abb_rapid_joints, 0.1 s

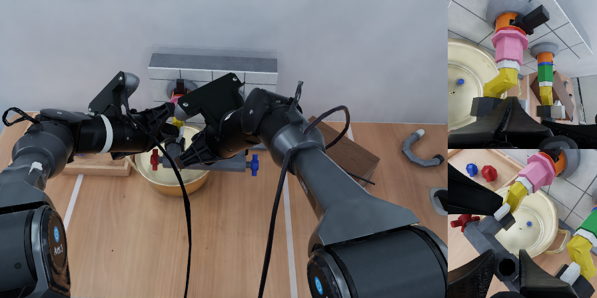R joints 14 81 -56 28 41 -40, 314 24 168, 40 47 -79, 69 -72 -8, 26. L joints 13 82 -46 -68 50 40, 344 83 172, 58 -58 -56, 3 -68 73, 0. Camera -133 -41 702, 64 4 -77, 6 -100 0
T_ROB_R: MoveAbsJ [13.8,81.3,-56.2,28.4,41.0,-40.1], vmax, fine, tool0;
T_ROB_R: g_MoveTo 25.6;
T_ROB_L: MoveAbsJ [12.7,81.7,-45.6,-68.1,50.1,40.1], vmax, fine, tool0;
T_ROB_L: g_MoveTo 0.0;

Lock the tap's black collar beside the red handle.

T_ROB_R: MoveAbsJ [13.7,81.4,-56.5,27.9,41.1,-39.6], vmax, fine, tool0;
T_ROB_R: g_MoveTo 0.0;
T_ROB_L: MoveAbsJ [17.1,80.9,-47.1,-66.1,55.3,39.3], vmax, fine, tool0;
